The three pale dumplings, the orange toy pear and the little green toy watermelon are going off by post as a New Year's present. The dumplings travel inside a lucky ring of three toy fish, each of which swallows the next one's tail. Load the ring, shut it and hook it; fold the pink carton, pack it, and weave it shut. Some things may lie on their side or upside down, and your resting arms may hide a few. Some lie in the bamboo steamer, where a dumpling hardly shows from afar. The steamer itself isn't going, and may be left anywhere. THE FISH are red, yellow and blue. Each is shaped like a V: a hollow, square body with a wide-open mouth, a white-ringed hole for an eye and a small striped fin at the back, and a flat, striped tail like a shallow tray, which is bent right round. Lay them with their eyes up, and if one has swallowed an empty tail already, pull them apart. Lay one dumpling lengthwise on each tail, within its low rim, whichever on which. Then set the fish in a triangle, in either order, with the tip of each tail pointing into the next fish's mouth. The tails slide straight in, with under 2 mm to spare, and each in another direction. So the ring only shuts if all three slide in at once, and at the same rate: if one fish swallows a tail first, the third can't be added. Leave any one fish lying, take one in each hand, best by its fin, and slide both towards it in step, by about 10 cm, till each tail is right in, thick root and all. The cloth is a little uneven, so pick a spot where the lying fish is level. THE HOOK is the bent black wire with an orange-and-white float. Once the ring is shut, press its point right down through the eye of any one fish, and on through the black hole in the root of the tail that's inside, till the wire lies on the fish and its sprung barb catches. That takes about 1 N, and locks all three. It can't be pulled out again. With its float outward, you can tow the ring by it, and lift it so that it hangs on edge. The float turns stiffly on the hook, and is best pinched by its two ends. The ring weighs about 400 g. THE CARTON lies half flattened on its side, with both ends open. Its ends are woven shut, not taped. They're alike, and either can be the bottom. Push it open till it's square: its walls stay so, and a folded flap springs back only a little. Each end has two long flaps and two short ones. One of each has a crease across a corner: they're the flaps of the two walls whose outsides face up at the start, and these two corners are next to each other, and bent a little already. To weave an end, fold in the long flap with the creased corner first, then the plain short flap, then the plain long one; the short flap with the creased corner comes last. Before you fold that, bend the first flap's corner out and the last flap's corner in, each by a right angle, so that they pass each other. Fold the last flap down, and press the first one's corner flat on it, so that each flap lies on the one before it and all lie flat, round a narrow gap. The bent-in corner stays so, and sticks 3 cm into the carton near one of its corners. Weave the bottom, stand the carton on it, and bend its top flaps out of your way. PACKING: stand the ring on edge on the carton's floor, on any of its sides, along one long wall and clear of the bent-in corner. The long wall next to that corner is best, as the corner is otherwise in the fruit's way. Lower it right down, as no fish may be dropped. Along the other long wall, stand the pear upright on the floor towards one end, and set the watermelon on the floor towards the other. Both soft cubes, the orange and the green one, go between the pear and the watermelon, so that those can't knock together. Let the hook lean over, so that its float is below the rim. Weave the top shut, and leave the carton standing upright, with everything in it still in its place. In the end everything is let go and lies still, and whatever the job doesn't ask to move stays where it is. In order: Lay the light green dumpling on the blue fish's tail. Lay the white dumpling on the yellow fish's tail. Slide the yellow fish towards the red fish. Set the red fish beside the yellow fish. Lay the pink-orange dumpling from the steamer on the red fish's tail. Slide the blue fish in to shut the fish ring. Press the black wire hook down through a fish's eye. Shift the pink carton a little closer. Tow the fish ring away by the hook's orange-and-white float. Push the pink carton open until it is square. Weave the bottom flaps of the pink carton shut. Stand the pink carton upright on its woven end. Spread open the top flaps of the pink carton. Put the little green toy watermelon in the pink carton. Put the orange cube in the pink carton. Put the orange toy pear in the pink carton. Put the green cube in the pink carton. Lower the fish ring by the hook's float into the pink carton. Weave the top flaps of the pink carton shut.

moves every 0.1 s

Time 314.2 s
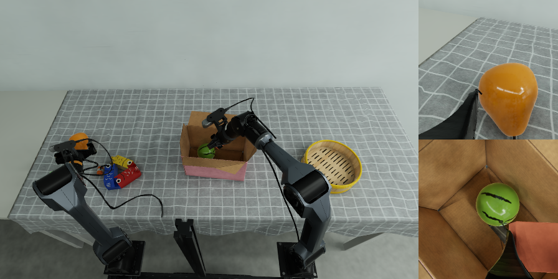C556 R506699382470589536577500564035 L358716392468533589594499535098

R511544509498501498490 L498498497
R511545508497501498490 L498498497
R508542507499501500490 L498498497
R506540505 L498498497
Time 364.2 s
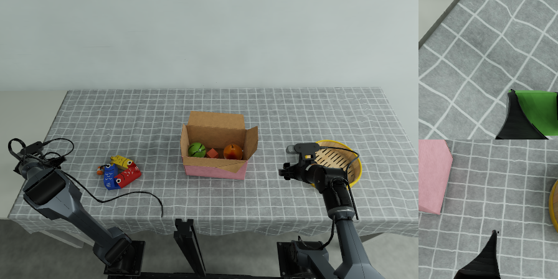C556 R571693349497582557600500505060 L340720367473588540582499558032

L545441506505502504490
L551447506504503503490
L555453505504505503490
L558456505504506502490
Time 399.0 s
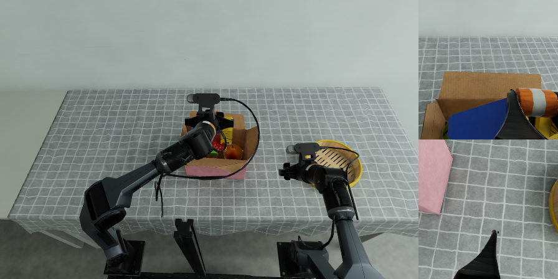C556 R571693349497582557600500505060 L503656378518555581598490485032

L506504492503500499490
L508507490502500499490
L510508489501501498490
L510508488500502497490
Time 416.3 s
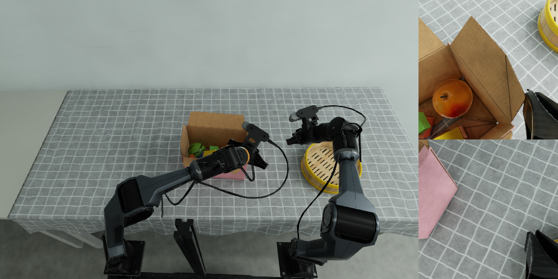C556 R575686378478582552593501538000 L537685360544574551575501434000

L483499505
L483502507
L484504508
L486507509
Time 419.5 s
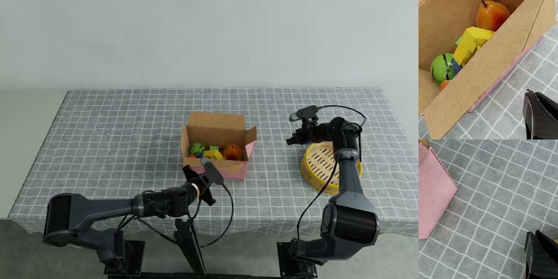C556 R575686378478582552593501538000 L496696340530574560561534428000

L495507504
L495506504502500501500
L497504503
L498501503
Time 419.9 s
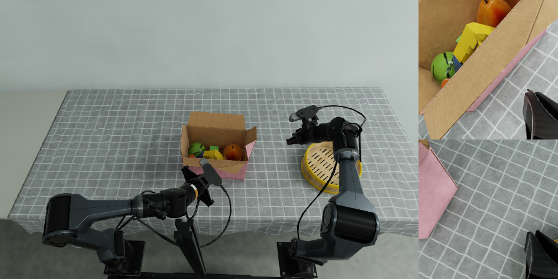C556 R575686378478582552593501538000 L495698340530574560560535428000

L499500502
L499500502
L499500502
L499500502
L499500502
hold
L499500502
hold
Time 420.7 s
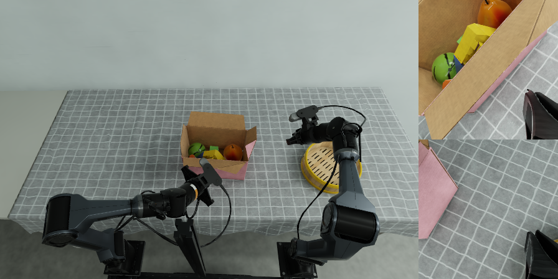C556 R575686378478582552593501538000 L495697341530574561560535428000

hold
hold
hold
hold
L499502507
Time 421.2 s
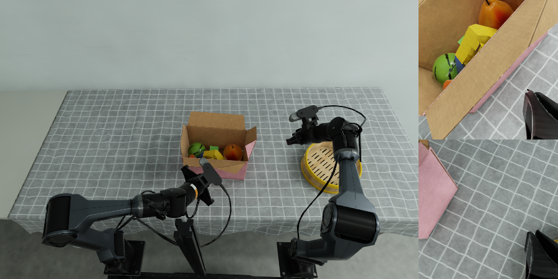C556 R575686378478582552593501538000 L495697341530573561560535429000

L499503514
L500503519
L503504520
L505495517
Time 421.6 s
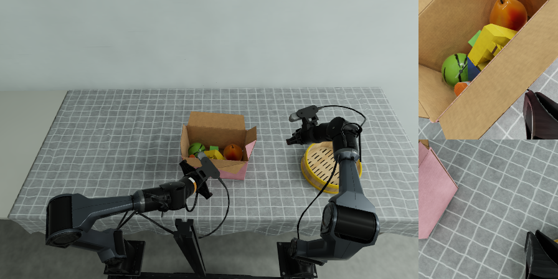C556 R575686378478582552593501538000 L493698348528573562561536430000

L506485514
L506478514
L505476515
L503479518
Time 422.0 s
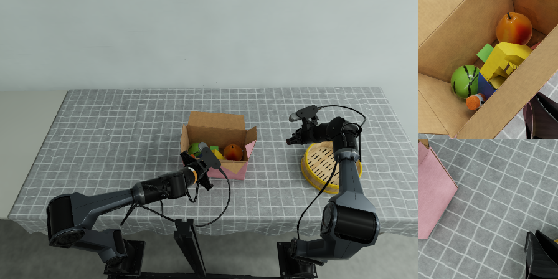C556 R575686378478582552593501538000 L495691353530573562561535429000

L503482521
L504487524
L504491527
L505497528
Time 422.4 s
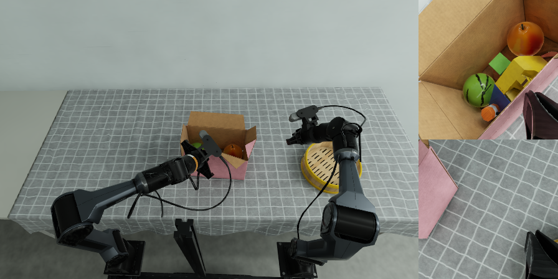C556 R575686378478582552593501538000 L495688360528574561561535429000

L506501529
L507509528
L507514526
L507520522
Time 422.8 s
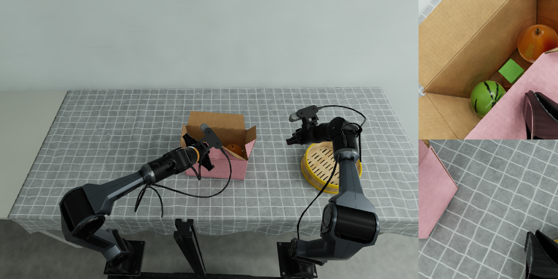C556 R575686378478582552593501538000 L496691368528574561561535429000

L507525519
L506520512
L504515506
L503510502
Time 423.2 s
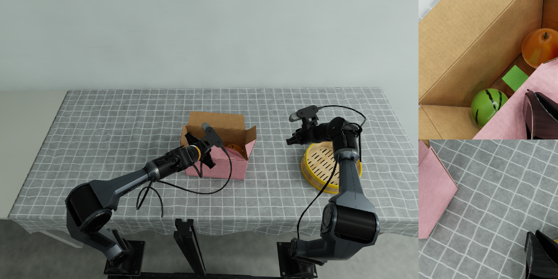C556 R575686378478582552593501538000 L497695372530573561561535429000

L502508501
L496487501496499500500
L490466501495498498500
L481452502493497497500
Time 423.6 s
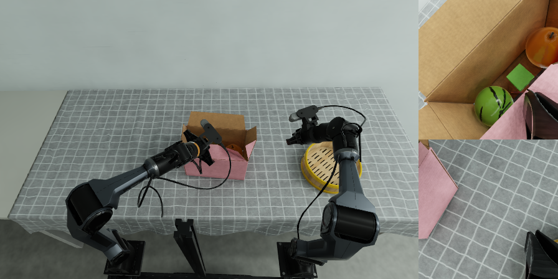C556 R575686378478582552593501538000 L495691373528576559562533429000

L476443502493498495500
L467444503493498493500
L461448504492498493500
L459463504492498493500
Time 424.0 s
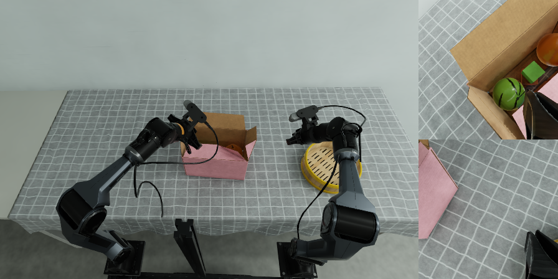C556 R575686378478582552593501538000 L483676377529579554568522430000

L460474504492499493500
L466483504494500494500
L472498505494500493500
L477509505494499493500
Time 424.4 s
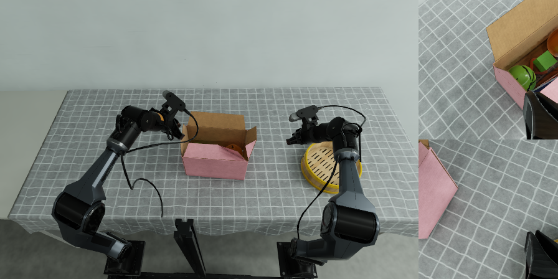C556 R575686378478582552593501538000 L470674381531582547573511432000

L482515504494499493500
L490511502496500495500
L499512501498501496500
L505513502499502496500
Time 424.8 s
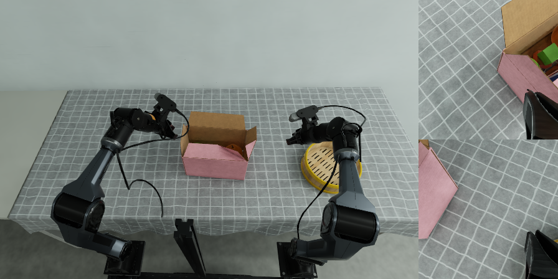C556 R575686378478582552593501538000 L465679381534584543575504434000

L507515502499501496500
L507513503499501497500
L506511503
L506509503
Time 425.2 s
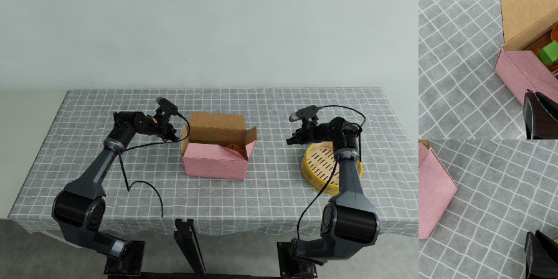C556 R575686378478582552593501538000 L466684382535584542575502434000

L506508502500501497500
L506507502
L506507502
L505506502500501498500
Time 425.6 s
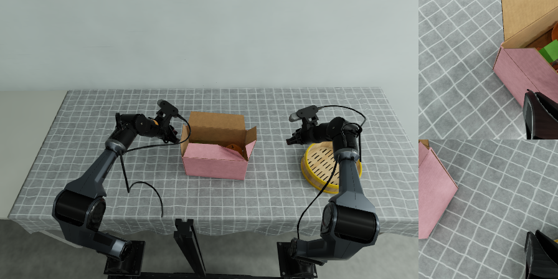C556 R575686378478582552593501538000 L467687382536584541575500434000

L504503502
L504501501
L504499501
L504499501
L504498501
L504498501
L504498501
L504498501
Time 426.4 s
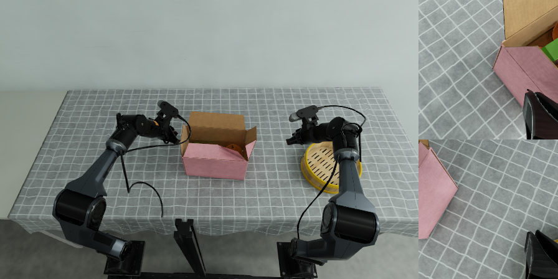C556 R575686378478582552593501538000 L467687382536584541575500434000

L504498501
L504499501
L503499501
hold
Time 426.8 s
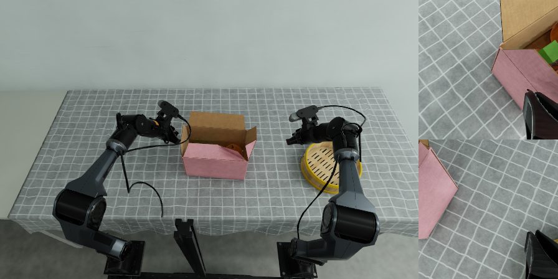C556 R575686378478582552593501538000 L468687382537583541575499434000

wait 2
L507499500
L514498500
L522498500
L526497501
L527499501
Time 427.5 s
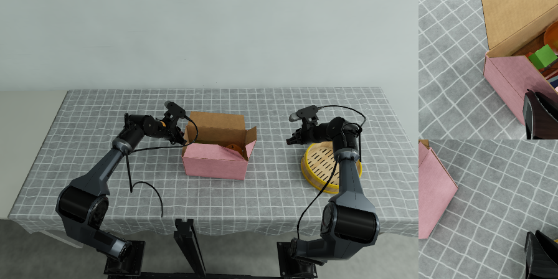C556 R575686378478582552593501538000 L474688381537584540574499433000

L527502501
L525509501
L524513501
L520519501
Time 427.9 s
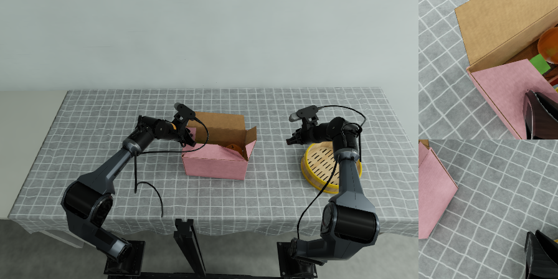C556 R575686378478582552593501538000 L481691382538583541574500433000

L516526499
L509521498
L505513498
L502508497
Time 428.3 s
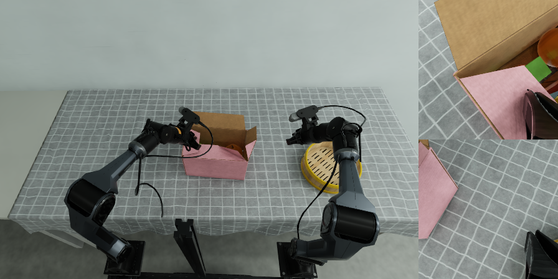C556 R575686378478582552593501538000 L484695382538582543575500433000

L501507497
L494486504499498496500
L486466511500496490500
L479456526501495486500
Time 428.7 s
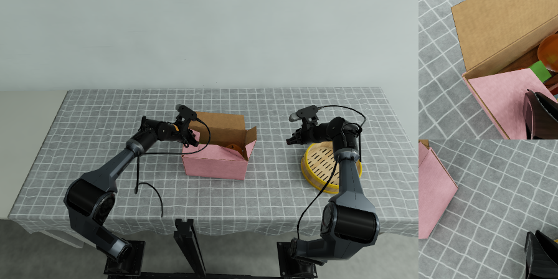C556 R575686378478582552593501538000 L482691385541580543577495436000

L476451538502495484500
L480462542502497486500
L485477541501499489500
L488487538500501490500
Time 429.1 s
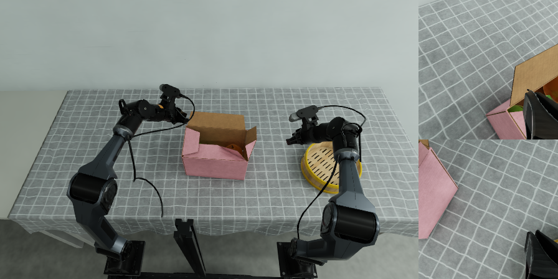C556 R575686378478582552593501538000 L475680400551572548579484441000

L494493524499502493500
L498497524499504493500
L499500530500505492500
L500502537500506490500
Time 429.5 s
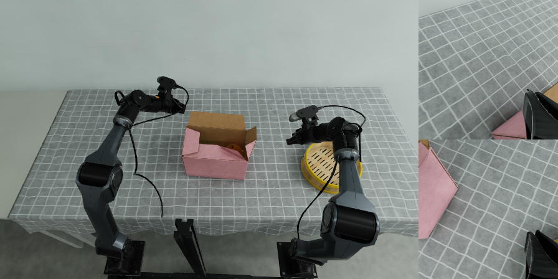C556 R575686378478582552593501538000 L474681411558567546576476439000

L500501525500505492500
L508507520499508491500
L515512518499511490500
L520515519499512489500
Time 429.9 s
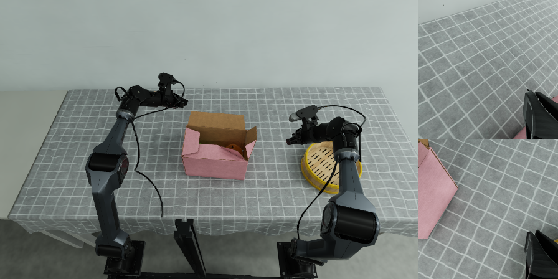C556 R575686378478582552593501538000 L476685420568561540568467435000

L515511511498509492500
L514509503498508494500
L515506498499508495500
L516505496499508495500
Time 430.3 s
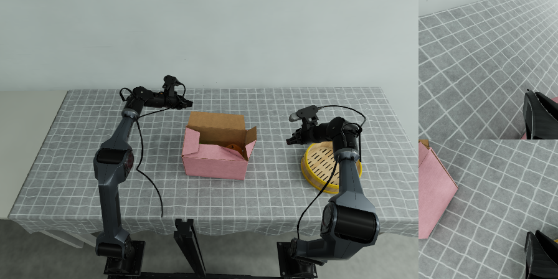C556 R575686378478582552593501538000 L480691423574557534562461432000

L515505496499507495500
L514504495499506496500
L513501495499506497500
L513500495500506497500
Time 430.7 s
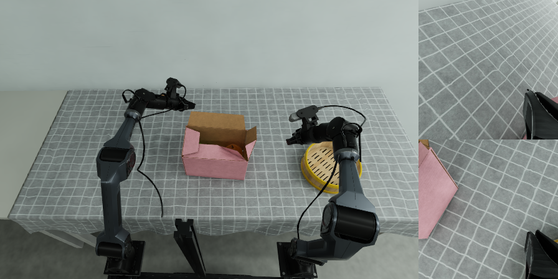C556 R575686378478582552593501538000 L482694423578555531558457431000

L513500494500506497500
L514500494499506497500
L513500494499506497500
L511498493500505498500
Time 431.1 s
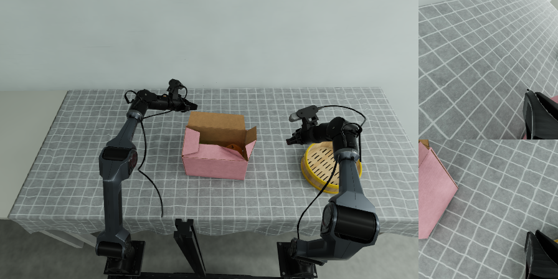C556 R575686378478582552593501538000 L484696423580553528555455430000

L508496493500504499500
L507494494501503499500
L506495494500503499500
L506495494500503499500
L506495493500503500500
L506495494500503500500
L506495494500503500500
L506495494500503500500
L506495494500503499500
L506495494500503499500
L506495494500503500500
L506495494500503500500
R485502501 L509492485500503500500
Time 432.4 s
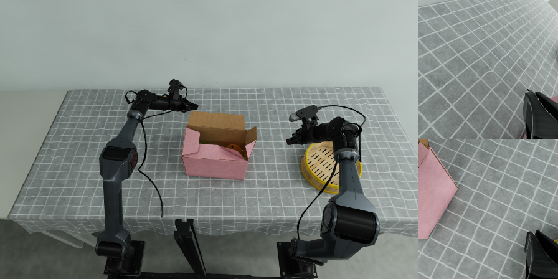C556 R574686378478582552592501538000 L485696423580553527554455429000

R470503503 L513488477500503500500
R472503503 L513488477500503500500
R471506503 L511485478502503499500
R469507503 L509485479502502499500
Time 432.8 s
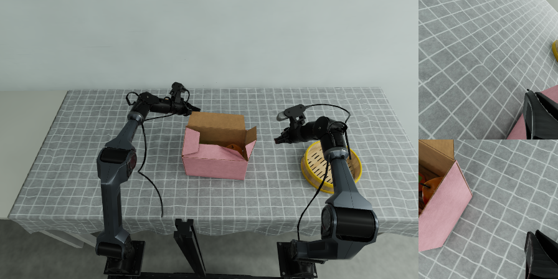C556 R563686379476582552592502540000 L487695417581554525553454429000

R474507503 L506487483
R472508503 L505481483
R468509504 L504476482
R474508504 L504477484
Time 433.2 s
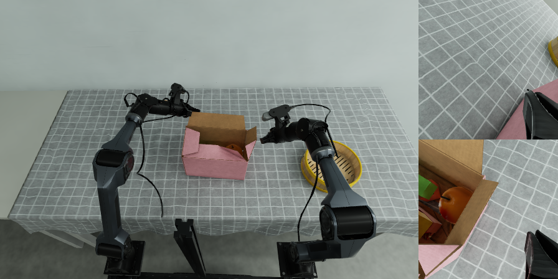C556 R552688380476582552592502539000 L487692413581553526553454429000

R487507502 L504477479
R498504502 L504478474
R503502502 L504481468
R504502502 L504483465
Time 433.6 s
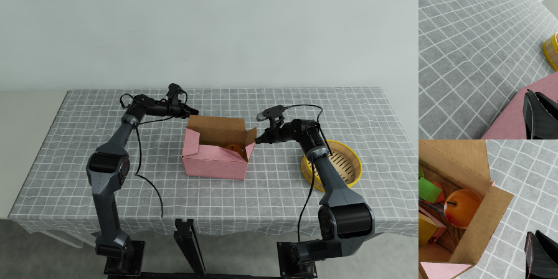C556 R549688380477582552592502539000 L486688407580554526554454429000

R503502502 L504488463
R503502502 L505492463501503499500
R503502502 L505498464501503499500
R503502502 L506503464501503499500
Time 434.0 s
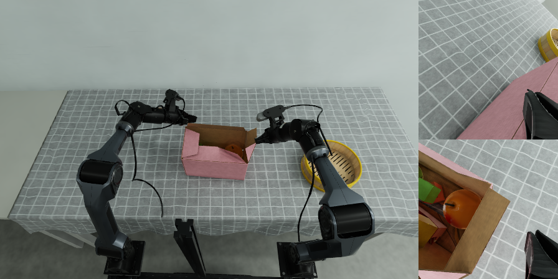C556 R549689381477582552592502539000 L485687398580553528555455430000

R503502502 L505511467501503499500
R503502501 L505516469501504499500
R502502500 L505521474501504499500
R501502500 L505524478501504499500
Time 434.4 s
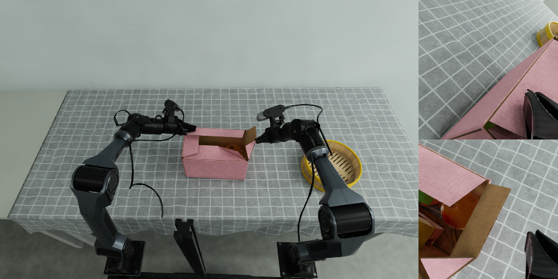C556 R550689381478582553592501538000 L484693391580552529554455429000

R501502499 L506518482500504500500
R501502499 L506509486500504500500
R501502499 L506506487498504500500
L506507488498504501500
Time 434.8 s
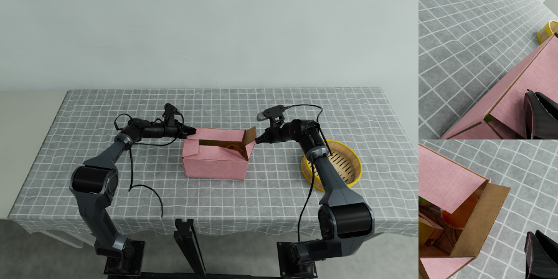C556 R550689381478582553592501538000 L484694391581551530554457428000

L506492488497504501500
L505476488497504501500
L505474488497504500500
L493468488499501503500
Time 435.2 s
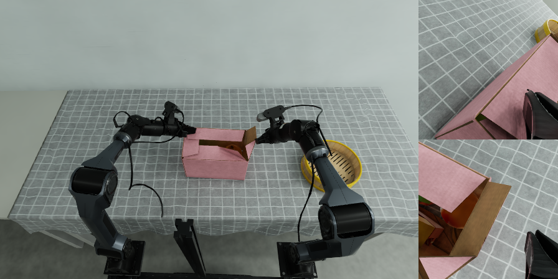C556 R550689381478582552592501538000 L484691389580553528554455429000

L481466488500498506500
L475468488500497507500
L467473488499494508540
L462479487499493510540
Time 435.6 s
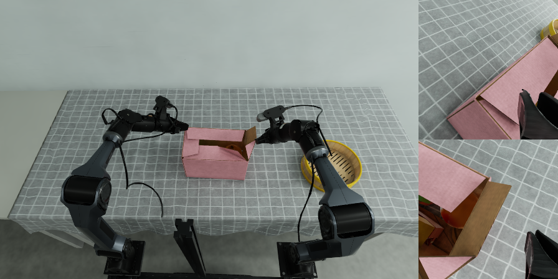C556 R550689381478582552592501538000 L475683388574559532562460432020

L459482486499491511540
L470486488499493508529
L470488485498492509516
L467491482497490510506
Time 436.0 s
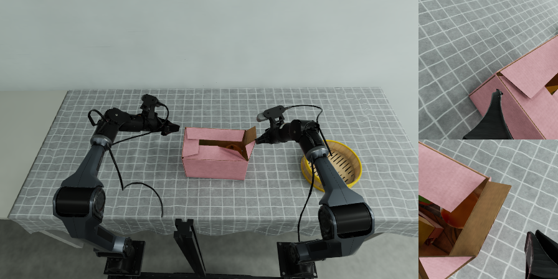C556 R550689381478582552592501538000 L464679386564567539572466439059

L466492480497490510500
L465498475496487511500
L465504470495486511500
L471506472495487510500
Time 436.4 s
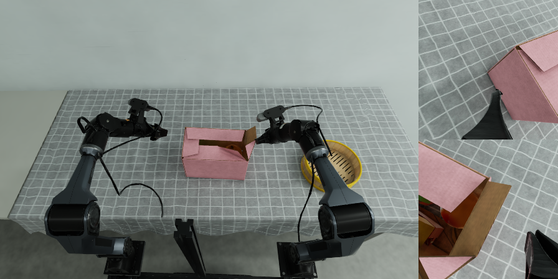C556 R550689381478582552592501538000 L453679379550575544583474450059

L472509471496486510500
L473512469496485510500
L474513470497486510500
L476514469498486509500
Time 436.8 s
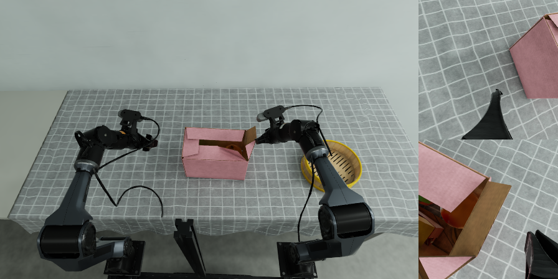C556 R550689381478582552592501538000 L444683370534582547592482465059

L477516468500487509500
L478517467500487509500
L483512475501490508500
L485510480502491507500
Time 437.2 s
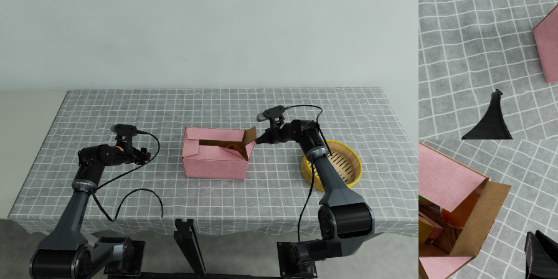C556 R550689381478582552592501538000 L437689361520584550597490477059

L486509482503493506500
L487508483503493505500
L488506486503494504500
L490504488503495504500
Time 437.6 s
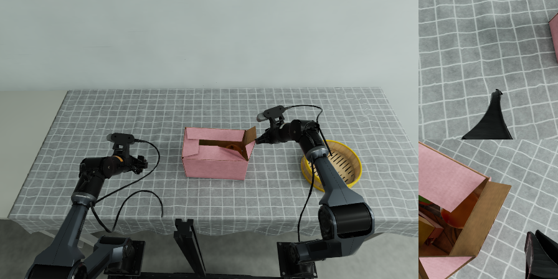C556 R550689381478582552592501538000 L433692356513584552599496484059

L492503491503496503500
L493502492502497503500
L494502493502497503500
L494502492502497502500
